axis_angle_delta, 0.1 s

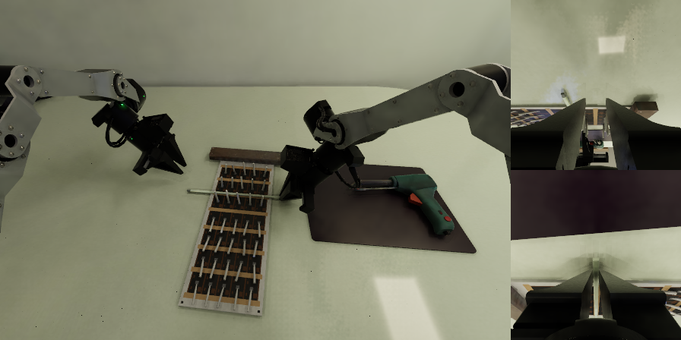R 387 -67 13, 5 50 -86, -100 10 0, 6. L 458 182 37, -6 -58 -81, 99 -10 0, 24. Camera 30 1 476, 69 -1 -72, 0 -100 1

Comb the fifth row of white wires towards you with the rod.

right position: -0.1 0.0 0.1; rotation: 0.01 1.00 -0.01 0.1; gripper: 0.0
left gripper: 2.5
